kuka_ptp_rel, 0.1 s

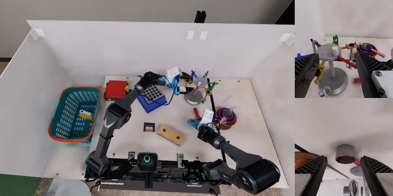R joints 24 73 -23 -53 32 89, 259 -278 194, 52 -22 -82, 37 93 -1, 69. L joints -31 135 -119 -81 54 94, 433 -187 366, 8 -97 -23, -100 -9 0, 69. Camera -89 29 1077, 50 3 -86, 4 -100 -1

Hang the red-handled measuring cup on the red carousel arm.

R: PTP_REL {A1 -1.16, A2 2.15, A3 0.44, A4 -5.22, A5 -1.92, A6 4.84}
R: GRIP(69.8)
L: GRIP(70.3)
